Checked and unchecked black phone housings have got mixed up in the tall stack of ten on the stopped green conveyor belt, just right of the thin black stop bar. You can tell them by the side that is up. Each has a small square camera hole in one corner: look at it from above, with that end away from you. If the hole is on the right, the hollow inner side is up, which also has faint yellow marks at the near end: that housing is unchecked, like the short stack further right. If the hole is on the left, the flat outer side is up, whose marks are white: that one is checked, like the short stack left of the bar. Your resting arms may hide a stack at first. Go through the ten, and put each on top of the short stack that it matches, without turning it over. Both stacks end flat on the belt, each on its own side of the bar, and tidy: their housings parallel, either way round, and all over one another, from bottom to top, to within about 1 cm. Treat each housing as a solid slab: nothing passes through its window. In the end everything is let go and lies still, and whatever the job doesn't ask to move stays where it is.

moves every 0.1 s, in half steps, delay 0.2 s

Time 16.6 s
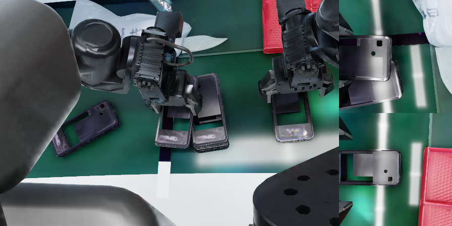C564 R517706339500600500600500503093e560611287 L456704337501600500598499482073e381615320

L428498503500532500490
L426498505502532502490
L426498503502532502490
L430498502500532500490e459486491
L428498501500532500490e458488489
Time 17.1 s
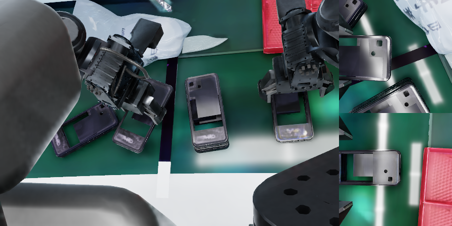C564 R517706339500600500600500502093e560611287 L438704336500600500588500452073e370609321

L431498498500530500490
L432500500500532500490
L430500502500532500490
L430504500502530502490
L433508498502530502490
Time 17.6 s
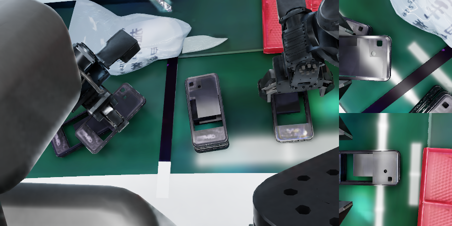C564 R517705339500600501600500502093e560611287 L420705336500600499569499428073e360604319

L459506497500518500490
L468510498500512500490
L468518500500516500490
L466518498498514502490
L476512499500510500490
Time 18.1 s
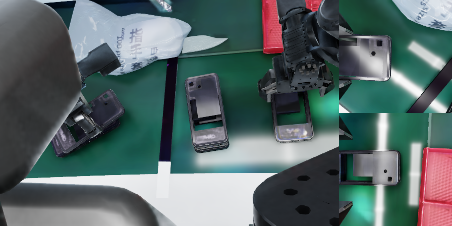C564 R517705339500600501600500502093e560611287 L408707336500600500553500415073e354601317

L482514500500508500490e491508489
L488516499e495512491
L494516497500502500490
L492514501
L494510499
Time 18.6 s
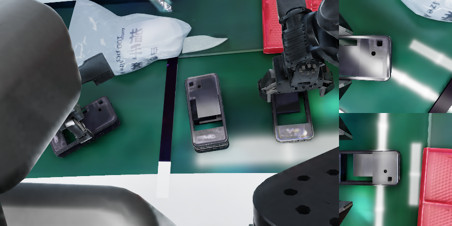C564 R517705339500600501600500502093e560611287 L403711336500600500546500411073e352602315

L494512499
L496514500500502500490
L498512500
L500506500
hold
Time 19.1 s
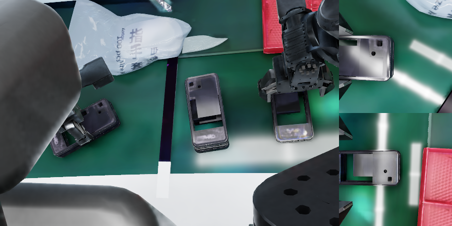C564 R517705340500600501600500502093e560611287 L401714336500600500545500410073e352603315

hold
hold
L500500502500500500522
L500500504500500500522
L506484503500496500517
L512466503
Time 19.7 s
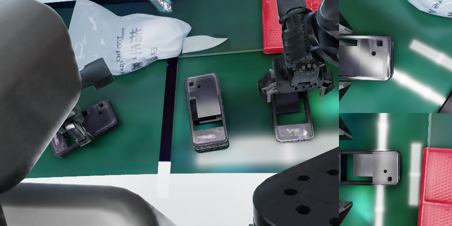C564 R517705340500600501600500502093e560611287 L401714336500600500544500410083e353603315

L535458508502484500500
L553460508502474500500
L569474508502470498500
L571486506500468498500
L573494503500466498500
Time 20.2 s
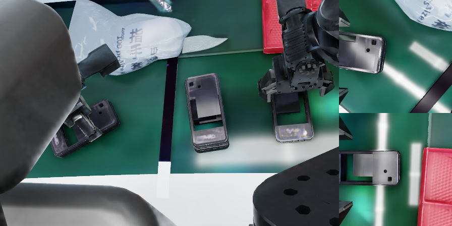C564 R517705340500600501600500502093e560611287 L410707336499600500557500418094e355603316

L571498506500466500500
L571500502500468500500e538540497
L573502501500468500500e538542496
L576502497498466498500
L575502501500466498500
